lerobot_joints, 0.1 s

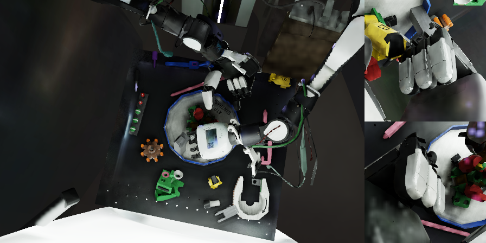R joints -14 -82 48 -12 -36 -157, 393 71 120, 87 -4 -49, 33 -68 66, 90, tips 13 131 73, 16 15 81, 16 74 8, 35 72 0, 52 73 -14. L joints 21 -82 98 94 -42 -20, 479 47 57, -49 -31 -81, 52 -85 1, 28, tips 33 -95 68, 30 -40 70, 21 -72 11, 36 -69 -3, 50 -67 -14. Camera 735 22 1182, -25 -5 -97, -22 98 0
{"right_j1.pos": -14.3, "right_j2.pos": -82.0, "right_j3.pos": 47.5, "right_j4.pos": -12.0, "right_j5.pos": -36.4, "right_j6.pos": -156.7, "right_grip.pos": 94, "right_thumb_x.pos": 12.7, "right_thumb_y.pos": 131.2, "right_thumb_z.pos": 73.0, "right_index_x.pos": 16.1, "right_index_y.pos": 14.5, "right_index_z.pos": 81.3, "right_middle_x.pos": 15.9, "right_middle_y.pos": 74.3, "right_middle_z.pos": 8.5, "right_ring_x.pos": 35.2, "right_ring_y.pos": 72.4, "right_ring_z.pos": -0.4, "right_little_x.pos": 51.5, "right_little_y.pos": 73.1, "right_little_z.pos": -14.1, "left_j1.pos": 20.6, "left_j2.pos": -81.6, "left_j3.pos": 98.0, "left_j4.pos": 94.0, "left_j5.pos": -42.5, "left_j6.pos": -20.2, "left_grip.pos": 29, "left_thumb_x.pos": 32.9, "left_thumb_y.pos": -95.0, "left_thumb_z.pos": 68.0, "left_index_x.pos": 30.2, "left_index_y.pos": -39.9, "left_index_z.pos": 69.9, "left_middle_x.pos": 20.5, "left_middle_y.pos": -71.8, "left_middle_z.pos": 11.5, "left_ring_x.pos": 35.6, "left_ring_y.pos": -69.5, "left_ring_z.pos": -3.0, "left_little_x.pos": 50.0, "left_little_y.pos": -67.5, "left_little_z.pos": -14.5}

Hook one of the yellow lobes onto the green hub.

{"right_j1.pos": -14.3, "right_j2.pos": -82.0, "right_j3.pos": 47.5, "right_j4.pos": -12.0, "right_j5.pos": -36.4, "right_j6.pos": -156.7, "right_grip.pos": 100, "right_thumb_x.pos": 12.7, "right_thumb_y.pos": 130.9, "right_thumb_z.pos": 73.1, "right_index_x.pos": 16.2, "right_index_y.pos": 14.9, "right_index_z.pos": 81.3, "right_middle_x.pos": 15.9, "right_middle_y.pos": 74.3, "right_middle_z.pos": 8.5, "right_ring_x.pos": 35.2, "right_ring_y.pos": 72.4, "right_ring_z.pos": -0.4, "right_little_x.pos": 51.5, "right_little_y.pos": 73.1, "right_little_z.pos": -14.1, "left_j1.pos": 20.6, "left_j2.pos": -81.4, "left_j3.pos": 97.7, "left_j4.pos": 93.9, "left_j5.pos": -42.2, "left_j6.pos": -20.2, "left_grip.pos": 38, "left_thumb_x.pos": 32.9, "left_thumb_y.pos": -96.5, "left_thumb_z.pos": 68.4, "left_index_x.pos": 30.2, "left_index_y.pos": -40.1, "left_index_z.pos": 69.8, "left_middle_x.pos": 20.5, "left_middle_y.pos": -71.8, "left_middle_z.pos": 11.5, "left_ring_x.pos": 35.6, "left_ring_y.pos": -69.5, "left_ring_z.pos": -3.0, "left_little_x.pos": 50.0, "left_little_y.pos": -67.5, "left_little_z.pos": -14.5}
